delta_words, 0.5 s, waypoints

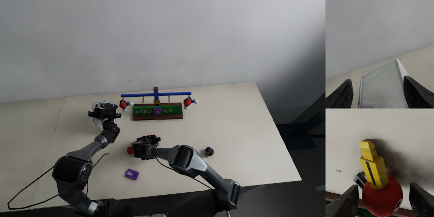R -110 956 428, 11 80 59, -97 21 -11, 60. L -347 764 534, -43 27 86, 82 52 24, 59. Camera 983, -2 83 56, 100 3 0

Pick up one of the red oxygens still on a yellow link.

R away 1 tipaway 0 close 60 L near 1 tipaway 0 open 1
